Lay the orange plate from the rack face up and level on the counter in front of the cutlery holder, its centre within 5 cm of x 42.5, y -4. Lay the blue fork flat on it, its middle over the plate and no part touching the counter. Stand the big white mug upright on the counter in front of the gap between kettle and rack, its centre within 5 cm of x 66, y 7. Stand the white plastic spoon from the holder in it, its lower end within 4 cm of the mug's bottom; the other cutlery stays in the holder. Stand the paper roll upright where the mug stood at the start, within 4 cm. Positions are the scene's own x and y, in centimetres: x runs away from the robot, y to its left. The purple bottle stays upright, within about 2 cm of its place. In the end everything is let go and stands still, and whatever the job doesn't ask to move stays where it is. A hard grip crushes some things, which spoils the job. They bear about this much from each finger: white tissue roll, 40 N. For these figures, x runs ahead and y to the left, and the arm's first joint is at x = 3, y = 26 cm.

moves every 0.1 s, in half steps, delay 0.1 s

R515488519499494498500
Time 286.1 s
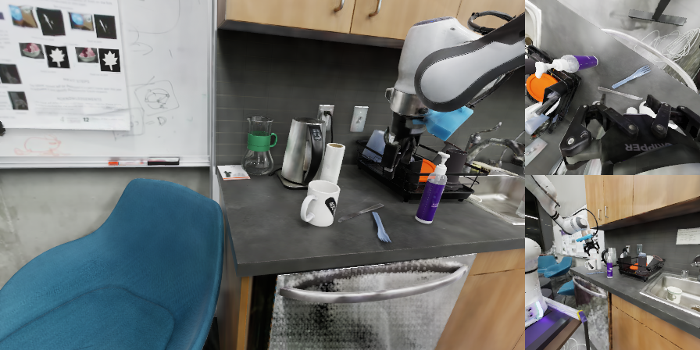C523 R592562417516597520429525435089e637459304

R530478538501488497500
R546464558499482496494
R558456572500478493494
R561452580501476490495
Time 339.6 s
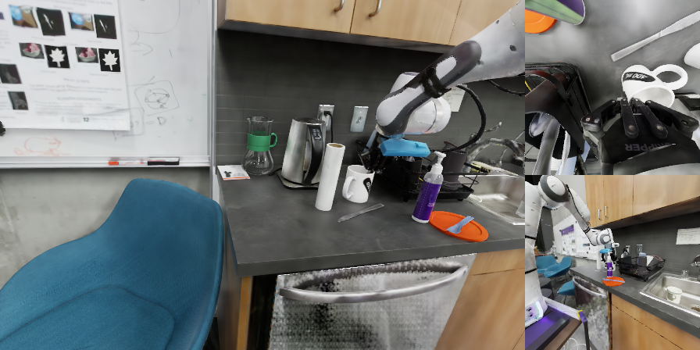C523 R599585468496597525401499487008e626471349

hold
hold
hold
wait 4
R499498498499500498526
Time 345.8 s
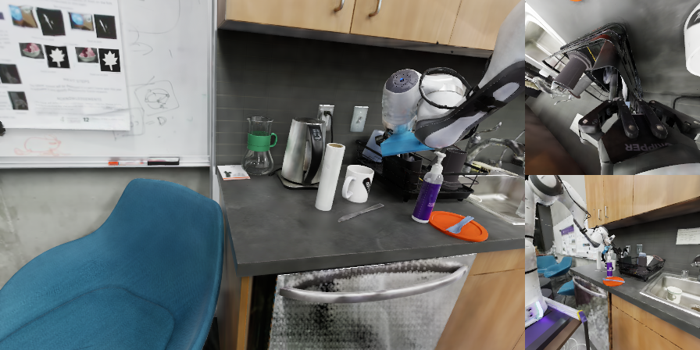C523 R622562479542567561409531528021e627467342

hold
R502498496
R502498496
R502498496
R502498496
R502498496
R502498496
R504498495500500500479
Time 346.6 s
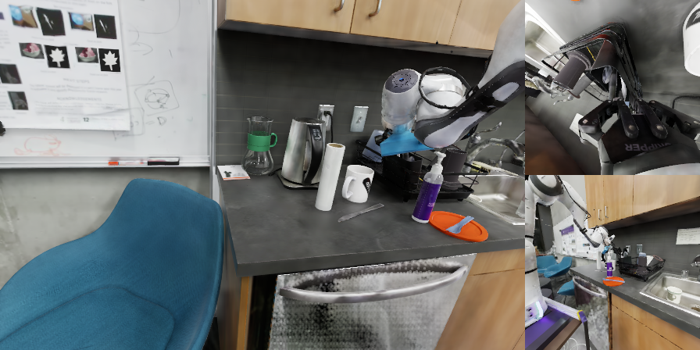C523 R622562479542567561409531528021e627467342

R504498492500500500479
R504498492500500500482
R502498492498500501491
R496480498498500501491
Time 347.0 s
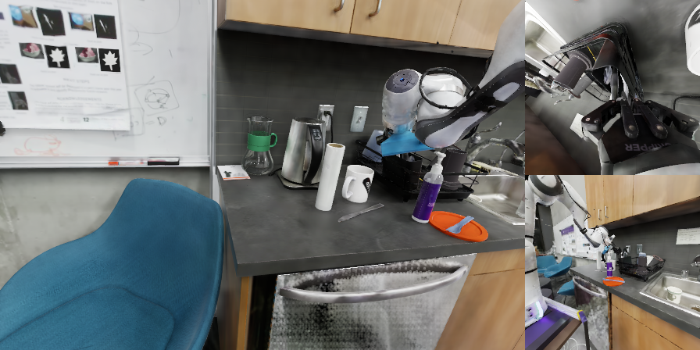C523 R622562480542567561409532528009e627467342

R492462503498500501491
R488442511
R486428514
R486418514
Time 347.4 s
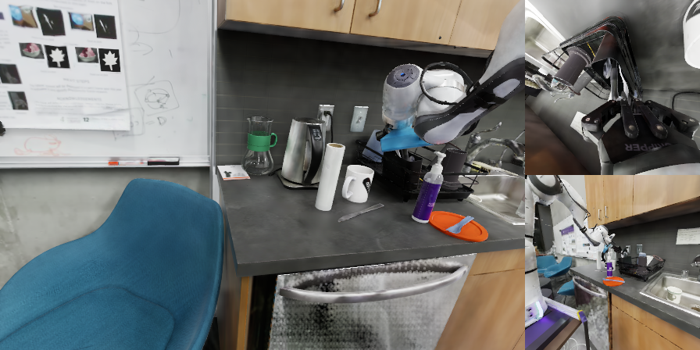C523 R621556481541566563409530528009e627466340

R485414513
R482406510
R480398506
R481404503
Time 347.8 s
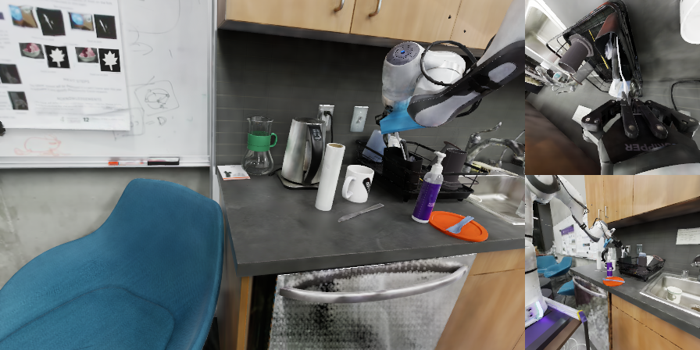C523 R619544484542566563409530529009e627465338

R483412500494500499491
R488444496494500499491
R491474494493500500491
R493496493492500498491
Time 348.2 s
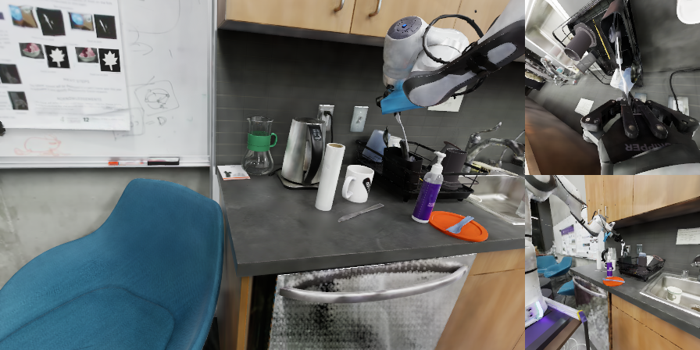C523 R617531485542565564409530529009e627464335

R496504493490502499491
R496504493493502500491
R494504494493500500491
R493502497493500500491
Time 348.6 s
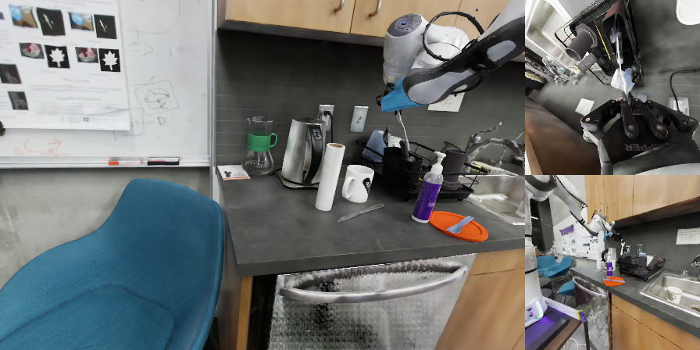C523 R617531484542566563409531529009e627464335

hold
hold
R502502503
R503504505
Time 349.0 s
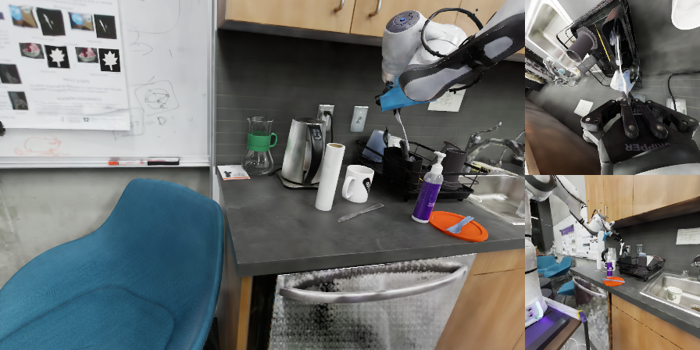C523 R616531484542567561409531528009e627464335

R502504503
R501502504
hold
hold
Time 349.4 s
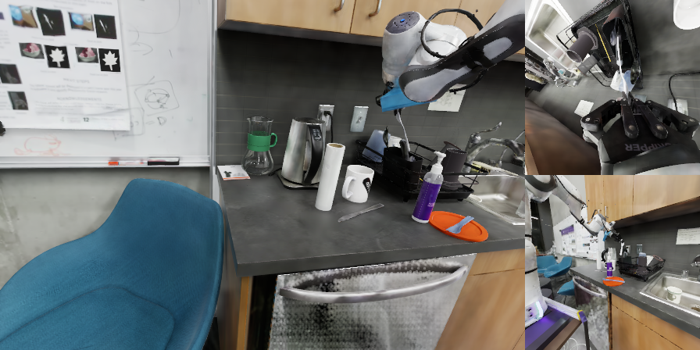C523 R617531484542567560409532528009e627464335

hold
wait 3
R477502494502494511491
R454502490502490521491
R428504483502484532491
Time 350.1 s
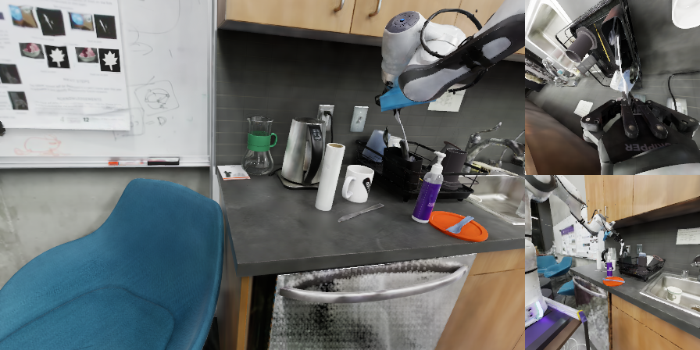C523 R615531484541568561409530528009e627464335

R416504475502480539491
R412506465503478544491
R409504458504478545491
R417522452502480542491
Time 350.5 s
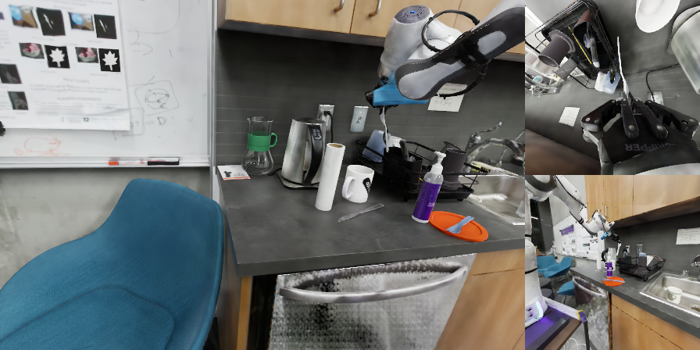C523 R602532484521574564403511520009e627464334

R422538449502482539491
R442542453501486531491
R463560455502490521491
R480572460501494512491
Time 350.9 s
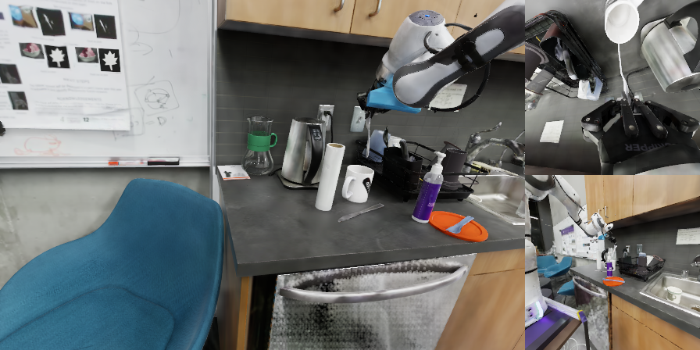C523 R590539480501575566401491511008e627464333

R490580463503496508491
R496590469502498506491
R501594473
R500590476
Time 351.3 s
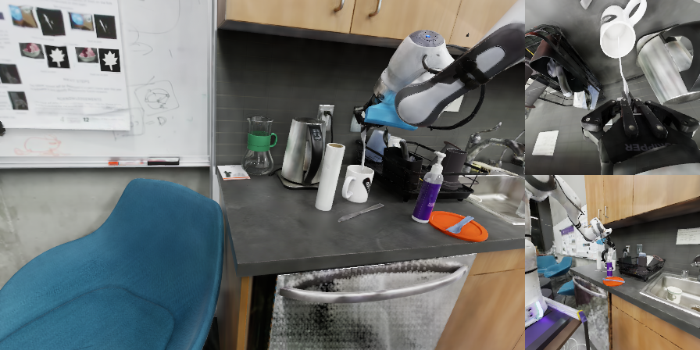C523 R589549477498576565401490509008e627464335

R499562481
R497552481
R495542482
R494540480
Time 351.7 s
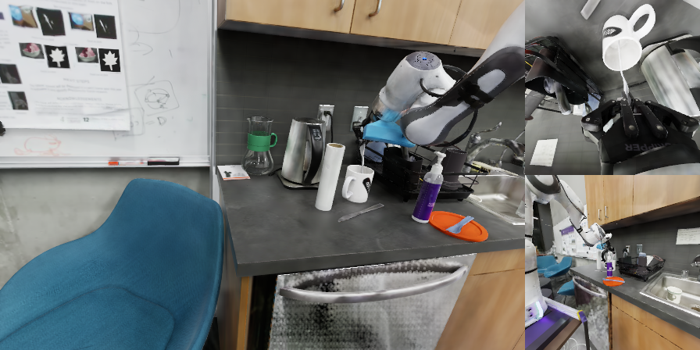C523 R590560476498576565401490509008e626466339

R494538480
R494536480
R492530481
R492526481
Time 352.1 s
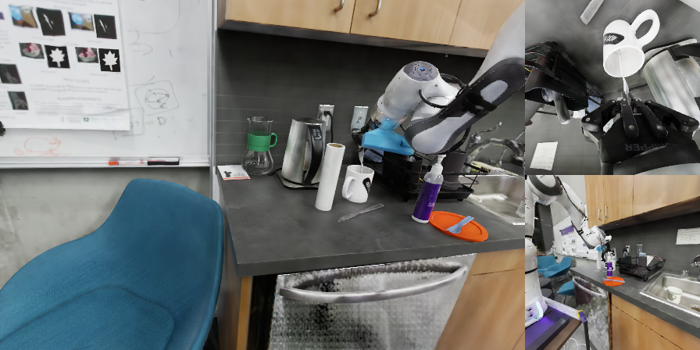C523 R590565475499575566401490509008e626467341

R492524481
R493524483
R493522483
R493516486
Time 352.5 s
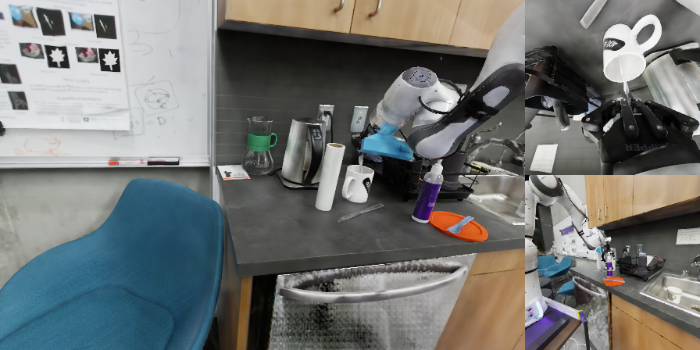C523 R590568474499575566401490509008e625467342

R493510486
R491506487
R492504488
R492504488
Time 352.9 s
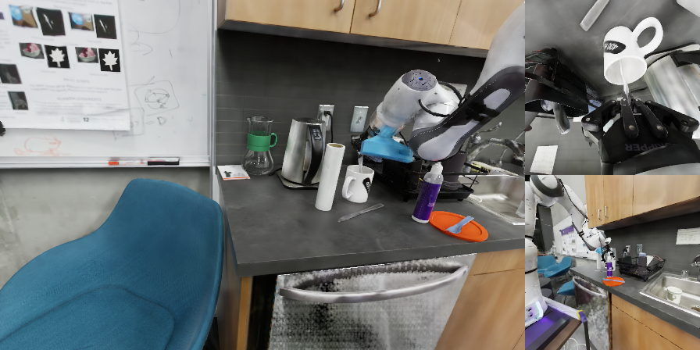C523 R590569474499576566401490509008e625467342

R492504488
R495504489
R498504489
R499504491
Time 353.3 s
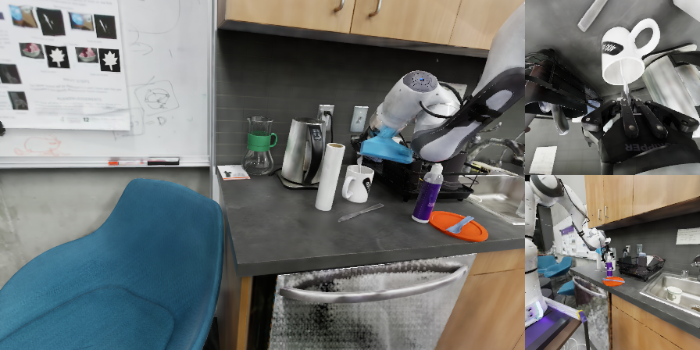C523 R589569473497575566401488509008e625467342

R500502493
R502500496
R502498499
R502496499
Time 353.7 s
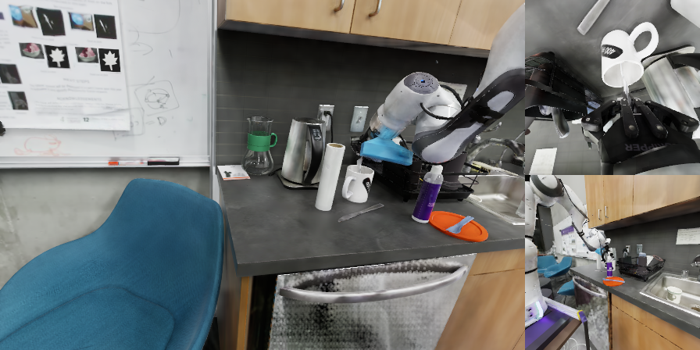C523 R589570473497575566401488509008e625467342

R502496499
R502496499
R502496499
R502496499
R502496499
R502496499
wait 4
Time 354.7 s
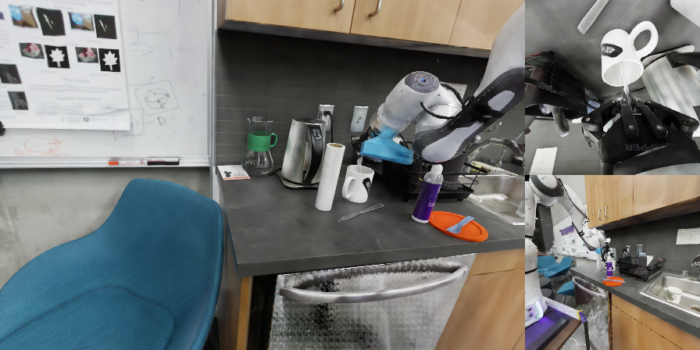C523 R589569473496575566401488509008e625467342

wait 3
R500500500502500499522
R500500500502500499522
R502476484502500499527
R502452467500502500518
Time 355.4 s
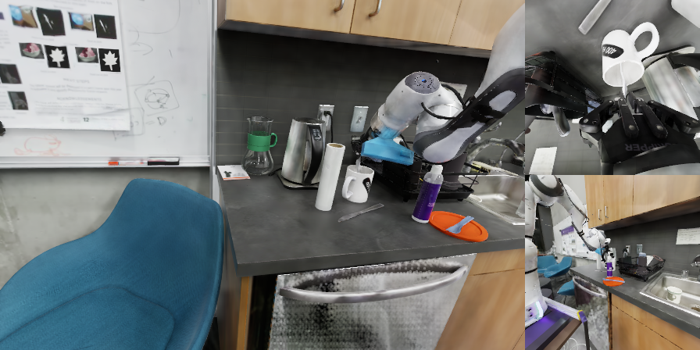C523 R589569472497575566401488508026e626466340

R489422437497494499521
R479400411492486496512
R466410400488476489519
R460426397484468487511
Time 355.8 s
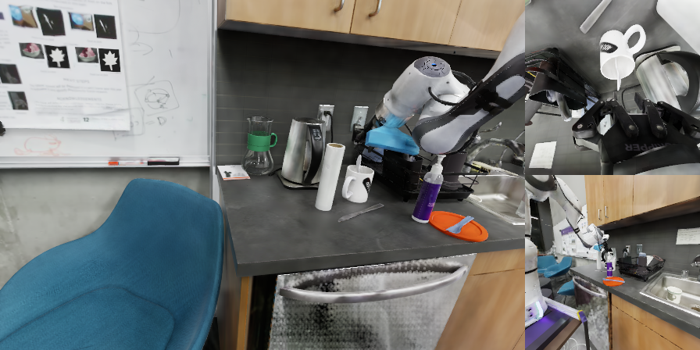C523 R587559467493575566401487505046e628463333

R462454412484470487509
R456464421482466488510
R453468426481462486508
R458474441485468488506
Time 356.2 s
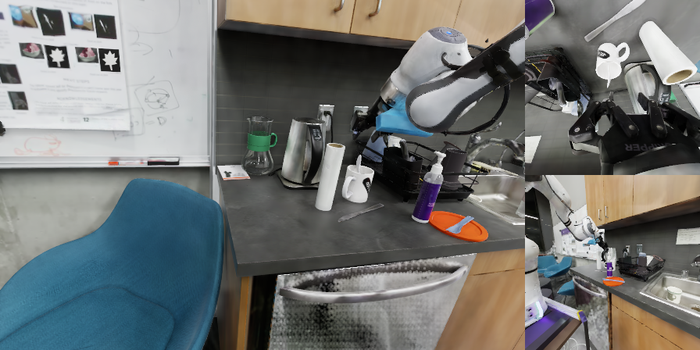C523 R580549455488580559401493490062e631460319

R454470442483466490508
R451466439482462488509
R458472449483468490506
R450474454484468491509
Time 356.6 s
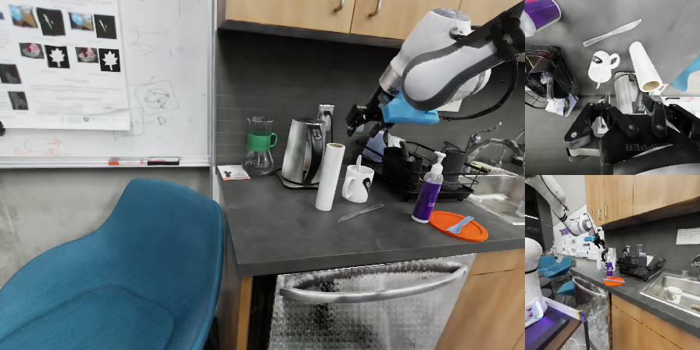C523 R574545446483585551404497473073e634459314

R445482462484468491509
R444488467484470491509
R453492481488476493500
R461500492492484496506
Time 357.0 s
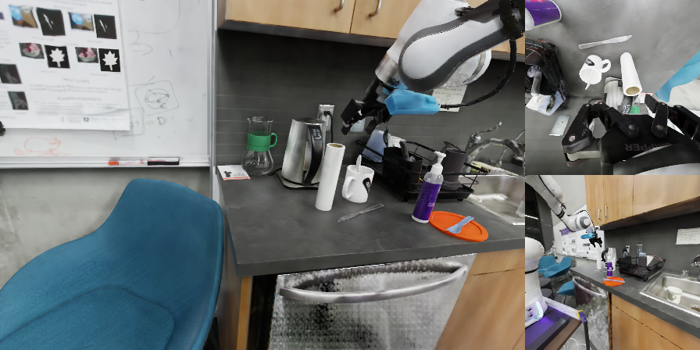C523 R567543439480588543409500459083e636459312

R468510502493488497506
R471516507493492497500
R472518512493494497500
R473518513493494497500
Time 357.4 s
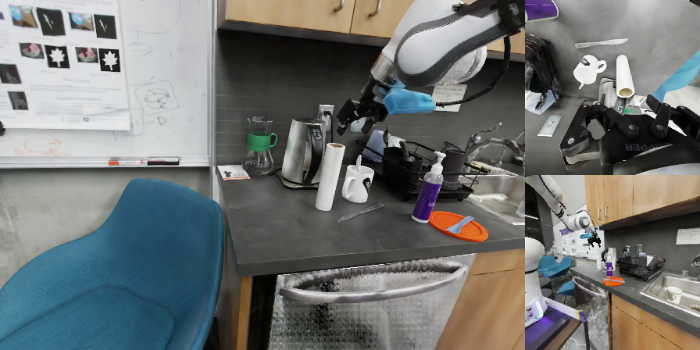C523 R564544437480589540411501454088e635459312

R472516516494494499500
R472516516494494499500
R472514516494496499500
R475510517
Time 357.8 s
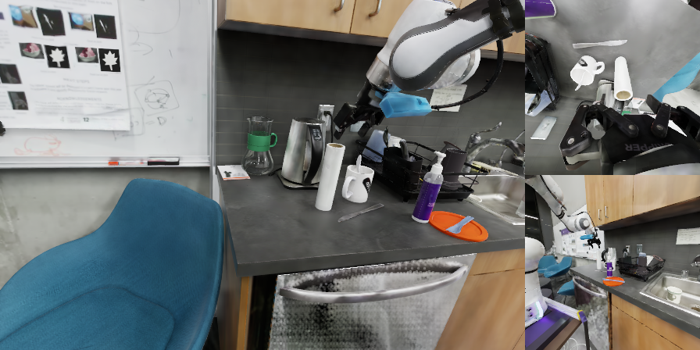C523 R562547436480590538413501452088e634459314

R478506517
R481502518
R482500517
R486500514
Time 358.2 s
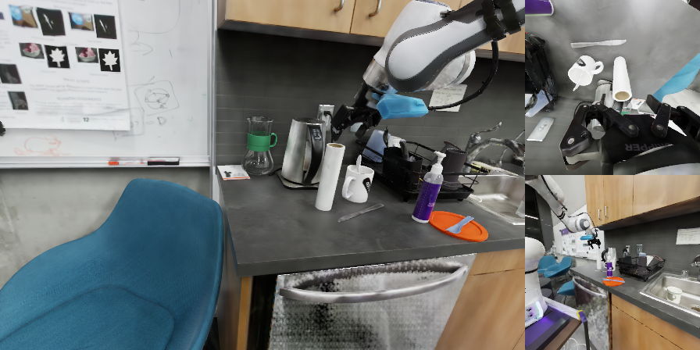C523 R560548437480590538413501451088e633460315

R492502510
R496502505
hold
hold
